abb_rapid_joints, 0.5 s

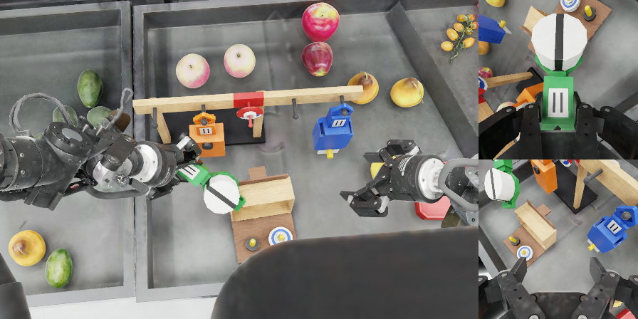R joints 74 -50 -22 102 81 -13 -3, 340 -166 261, 28 48 -83, 82 -57 -5, 85. L joints -92 21 49 -85 -27 -4 6, 375 139 211, 23 -38 -90, -66 62 -43, 39. Camera 101 48 1053, 33 0 -94, -1 -100 0
T_ROB_R: MoveAbsJ [73.6,-49.9,-21.7,101.9,80.8,-13.3,-3.2], vmax, fine, tool0;
T_ROB_R: g_MoveTo 84.9;
T_ROB_L: MoveAbsJ [-91.9,20.5,48.6,-85.2,-26.9,-4.0,5.7], vmax, fine, tool0;
T_ROB_L: g_MoveTo 39.1;

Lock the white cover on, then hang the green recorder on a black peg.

T_ROB_R: MoveAbsJ [73.6,-49.9,-21.7,101.8,80.8,-13.3,-3.3], vmax, fine, tool0;
T_ROB_R: g_MoveTo 85.3;
T_ROB_L: MoveAbsJ [-93.2,18.5,55.1,-92.6,-11.5,12.3,-4.7], vmax, fine, tool0;
T_ROB_L: g_MoveTo 0.0;
